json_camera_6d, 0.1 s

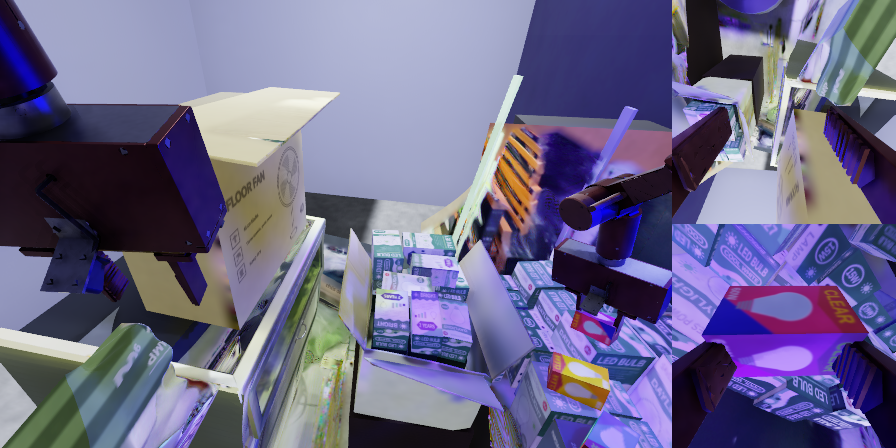R 518 190 634, 28 81 52, -53 -32 78, 53. L -162 55 287, 2 70 71, -100 -3 6, 68. Base. Camera 781, 0 -86 -51
{"right": {"position": [0.518, 0.190, 0.634], "rotation": [-0.798, 0.497, -0.339, -0.532, -0.319, 0.784], "gripper": 0.053}, "left": {"position": [-0.162, 0.055, 0.287], "rotation": [-0.060, 0.711, -0.701, -0.998, -0.029, 0.056], "gripper": 0.068}, "base": [0.000, 0.000, 0.000]}

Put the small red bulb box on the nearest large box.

{"right": {"position": [0.580, 0.208, 0.591], "rotation": [-0.868, 0.441, -0.227, -0.411, -0.384, 0.827], "gripper": 0.050}, "left": {"position": [-0.162, 0.055, 0.287], "rotation": [-0.060, 0.711, -0.701, -0.998, -0.029, 0.057], "gripper": 0.068}, "base": [0.000, 0.000, -0.001]}
